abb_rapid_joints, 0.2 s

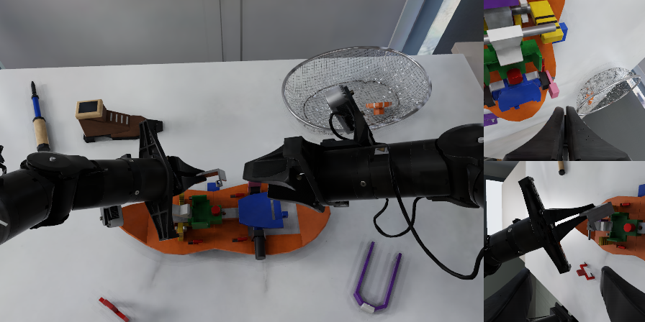R joints 13 95 -59 78 56 -32, 336 -45 223, 23 85 -47, 8 -49 -87, 57. L joints -21 106 -60 -82 31 -45, 399 54 133, 41 -64 -65, 90 17 40, 3. Camera 83 -6 643, 56 -2 -83, -3 -100 0
T_ROB_R: MoveAbsJ [13.3,95.3,-59.3,77.5,55.6,-31.9], vmax, fine, tool0;
T_ROB_R: g_MoveTo 56.7;
T_ROB_L: MoveAbsJ [-21.1,106.0,-60.5,-81.9,30.5,-44.8], vmax, fine, tool0;
T_ROB_L: g_MoveTo 3.5;

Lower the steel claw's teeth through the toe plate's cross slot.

T_ROB_R: MoveAbsJ [13.3,95.3,-59.2,77.8,55.4,-32.1], vmax, fine, tool0;
T_ROB_R: g_MoveTo 56.2;
T_ROB_L: MoveAbsJ [-19.9,101.9,-59.6,-81.3,44.9,-64.5], vmax, fine, tool0;
T_ROB_L: g_MoveTo 0.0;
